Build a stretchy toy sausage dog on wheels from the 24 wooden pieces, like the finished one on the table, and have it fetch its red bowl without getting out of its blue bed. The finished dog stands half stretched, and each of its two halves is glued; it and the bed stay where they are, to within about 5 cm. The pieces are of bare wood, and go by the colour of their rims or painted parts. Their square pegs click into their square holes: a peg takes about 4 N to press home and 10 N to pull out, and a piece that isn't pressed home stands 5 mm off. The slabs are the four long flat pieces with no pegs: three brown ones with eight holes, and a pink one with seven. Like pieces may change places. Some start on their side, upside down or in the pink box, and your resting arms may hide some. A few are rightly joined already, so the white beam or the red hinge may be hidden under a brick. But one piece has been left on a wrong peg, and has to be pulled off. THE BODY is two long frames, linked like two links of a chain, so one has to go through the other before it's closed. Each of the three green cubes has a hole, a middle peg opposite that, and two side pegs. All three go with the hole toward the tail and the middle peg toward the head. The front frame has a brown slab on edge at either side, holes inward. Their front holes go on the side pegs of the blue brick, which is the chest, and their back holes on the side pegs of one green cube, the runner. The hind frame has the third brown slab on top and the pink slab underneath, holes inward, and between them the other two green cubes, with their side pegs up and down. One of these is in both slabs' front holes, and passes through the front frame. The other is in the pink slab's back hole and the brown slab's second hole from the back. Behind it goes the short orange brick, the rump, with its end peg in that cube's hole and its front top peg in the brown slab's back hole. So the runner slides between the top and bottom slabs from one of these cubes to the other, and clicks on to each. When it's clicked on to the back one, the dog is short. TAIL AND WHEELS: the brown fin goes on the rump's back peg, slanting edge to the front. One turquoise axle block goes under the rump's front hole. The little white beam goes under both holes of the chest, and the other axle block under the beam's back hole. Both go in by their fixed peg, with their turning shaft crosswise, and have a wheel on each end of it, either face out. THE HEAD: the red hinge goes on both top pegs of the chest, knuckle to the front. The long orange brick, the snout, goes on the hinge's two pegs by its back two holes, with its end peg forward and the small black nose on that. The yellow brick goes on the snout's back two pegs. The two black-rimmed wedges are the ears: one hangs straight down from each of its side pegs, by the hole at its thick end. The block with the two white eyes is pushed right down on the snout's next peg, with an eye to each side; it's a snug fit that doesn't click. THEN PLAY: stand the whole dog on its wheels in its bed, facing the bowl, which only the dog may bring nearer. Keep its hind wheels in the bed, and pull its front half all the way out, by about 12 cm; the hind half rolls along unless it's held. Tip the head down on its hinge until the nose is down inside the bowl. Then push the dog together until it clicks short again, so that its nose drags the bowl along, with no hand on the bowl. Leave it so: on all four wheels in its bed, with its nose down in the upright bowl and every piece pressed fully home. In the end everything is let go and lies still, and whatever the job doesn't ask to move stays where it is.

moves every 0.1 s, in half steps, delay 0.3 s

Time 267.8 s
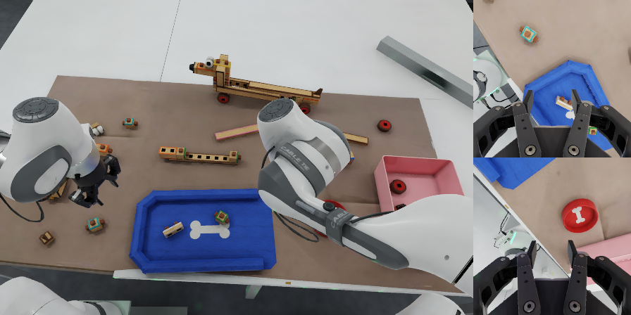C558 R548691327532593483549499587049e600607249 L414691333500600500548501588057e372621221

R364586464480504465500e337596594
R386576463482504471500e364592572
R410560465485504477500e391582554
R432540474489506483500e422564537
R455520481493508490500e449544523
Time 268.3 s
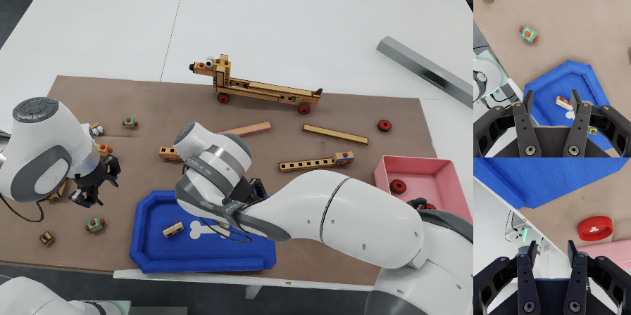C558 R521707324555579472546499589049e569617271 L414691333500600500548501588057e372621221

R469506486496508494500
R477498485496508496500
R481498485496508496500
R481500485496508496500
R483504485496508496500
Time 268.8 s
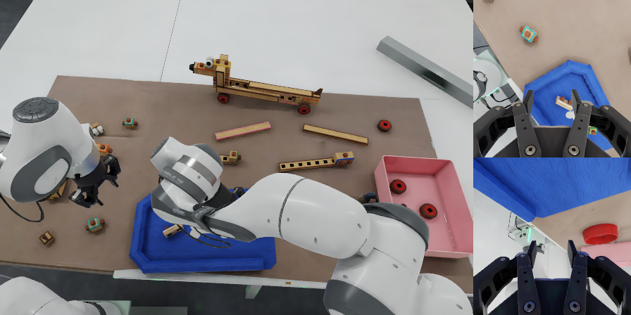C558 R511715321562572469545499589049e557626277 L414691333500600500548501588057e372621221

R485506489498506496500
R488508495
R492506498
R496502500
hold
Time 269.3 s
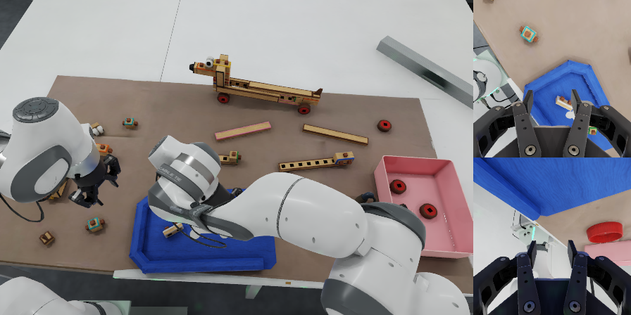C558 R510714319562571467547500588049e556627277 L414691333500600500548501588057e372621221

R502496500
R504496500
R504498498
R504498498
R504498498
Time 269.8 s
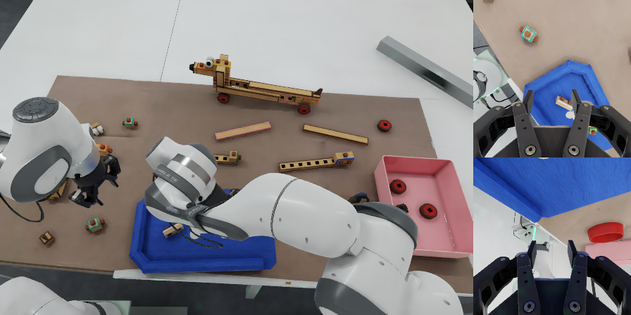C558 R509715319563570466548499588049e554628278 L414691333500600500548501588057e372621221

R504498498
R504498498
R504498498
R504498498
R504498498
R504498498
R504498498
R504500498
R504502498
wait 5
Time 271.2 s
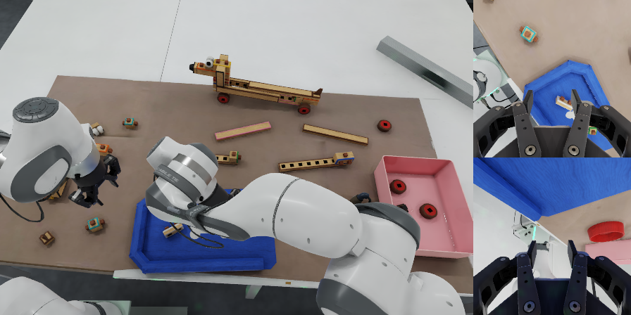C558 R509715319563570466548500588049e555628278 L414691333500600500548501588057e372621221

hold
hold
hold
hold
R481512519 L476492497
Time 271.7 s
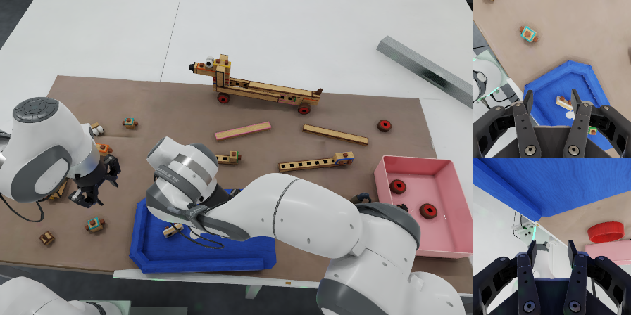C558 R509715319562570466548500588049e555628278 L414691333500600500548501588057e372621221

R462524540 L452482499
R447534555 L430482496
R440542566 L418482495
R442546565 L419484493
R453540555496498496500 L433488492
R461534546496498496500 L445494491
R468526540496498496500 L455500491498506502500
R474520534496498496500 L461502490498506502500
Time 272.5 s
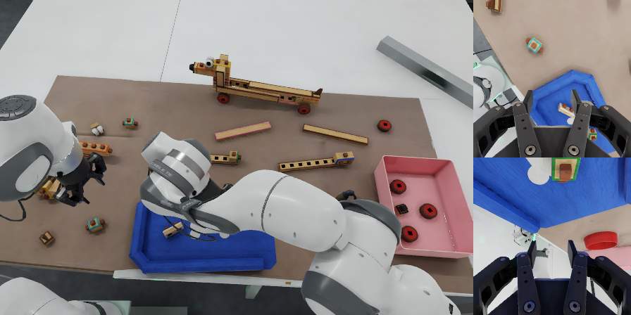C558 R503719325560573467549499587049e550633281 L406690334500600500546500589057e370623219

R478516529496498496500 L465504490498506502500
R480516527496498496500 L467506490498506502500
R481518525496498496500 L467506490498506502500
R483520525498498496500 L467506490
R485520523498498496500 L469504490
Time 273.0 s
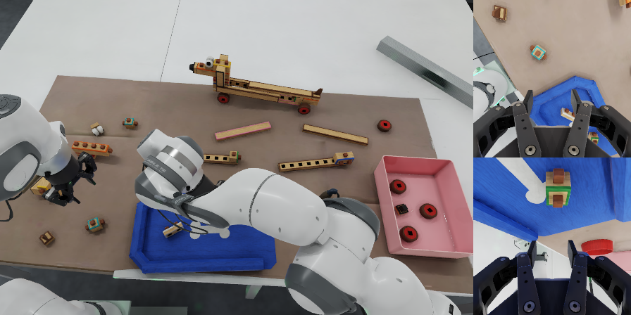C558 R498723330560572466549500587049e545642286 L400689334500600500546500589057e370624218

R489516519498498494500 L473502490
R493510516496498494500 L479500489
R495508514496498494500 L481498491
R495506514 L483498491
R497508514 L483498491
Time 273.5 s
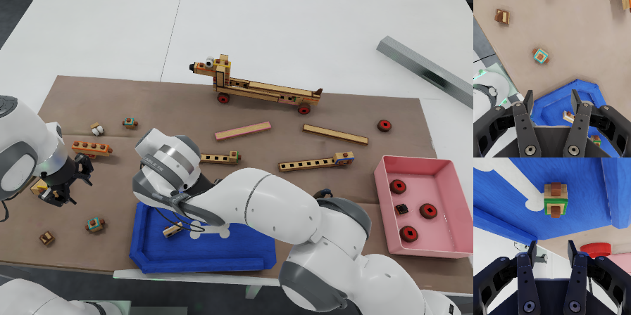C558 R496725332560572466549500587049e543646287 L397691334500600499546501589057e370625217

R497508512 L483498491
R495508512 L485498491
R493504512 L490498493
R491498511 L496500494
R492490508
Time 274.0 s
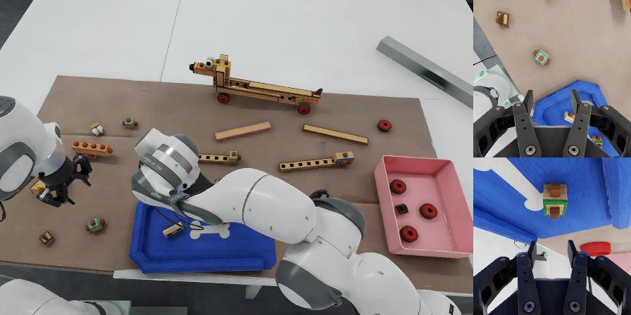C558 R496726332562570465549501587049e542649289 L395691333500600499547501588057e370625217

R496488506
R500490502
R502496500
R506498500
R506498498
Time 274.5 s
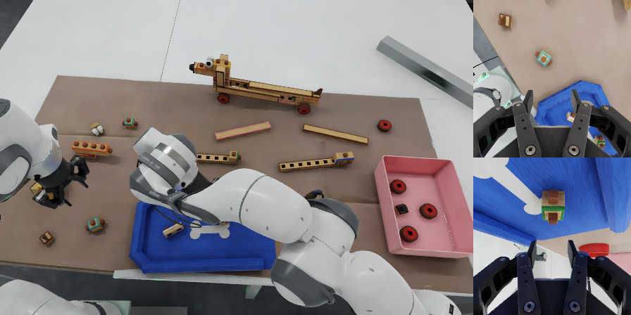C558 R495727334562570465549501587049e541652290 L394691332500600499548501588057e370626215

R506500498
R506500498
R506500498
R506498498
R506498498
R504498498
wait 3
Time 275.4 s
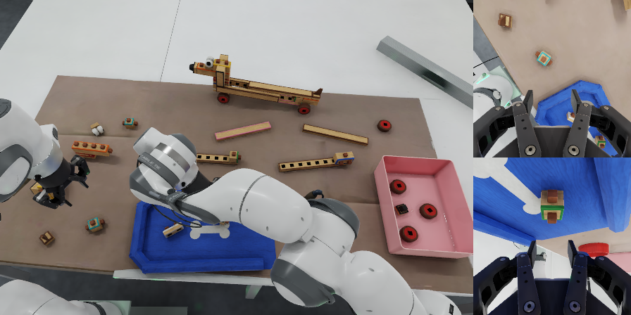C558 R495727334562570465548501587049e541652290 L394691332500600500548501588057e370626215

hold
hold
R498502502
hold
hold
